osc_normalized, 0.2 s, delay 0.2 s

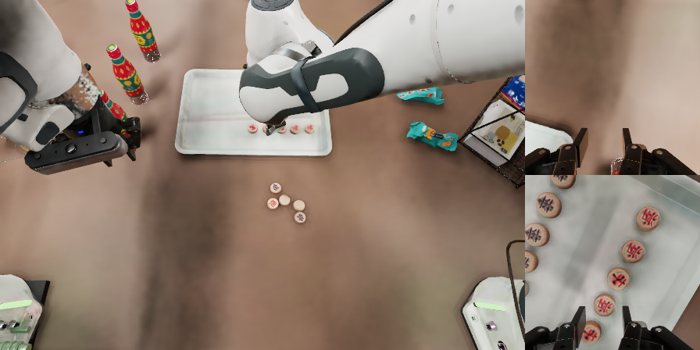R 444 -23 33, 0 1 -100, -89 -45 0, 42. L 272 264 175, 0 -1 -100, -29 96 0, 41. Camera 0 0 700, 41 -2 -91, 0 -100 2

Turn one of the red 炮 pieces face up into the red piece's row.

[-0.112, -0.039, 0.005, 0.005, 0.001, 0.215, 0.06, 0.000, 0.000, 0.000, 0.000, 0.000, 0.000, 0.06]
